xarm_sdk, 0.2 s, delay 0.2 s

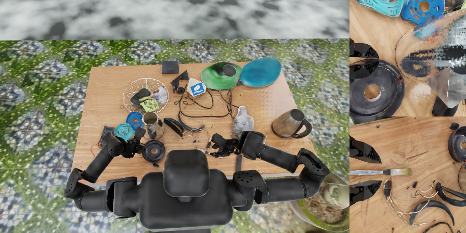R 293 -223 73, 18 40 -90, 91 -41 0, 38. L 362 221 30, 37 -22 -90, -50 -86 0, 5. Camera -88 49 1253, 48 -3 -88, -5 -100 1
right.set_servo_cartesian([292.9, -222.7, 73.5, 180.0, -26.0, 66.0])
right.set_gripper_position(343)
left.set_servo_cartesian([361.6, 221.1, 29.9, -180.0, -25.4, -30.3])
left.set_gripper_position(48)

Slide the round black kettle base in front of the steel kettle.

right.set_servo_cartesian([292.9, -222.7, 73.5, 180.1, -26.0, 66.0])
right.set_gripper_position(349)
left.set_servo_cartesian([367.6, 213.9, 29.5, -179.8, -25.2, -34.5])
left.set_gripper_position(175)
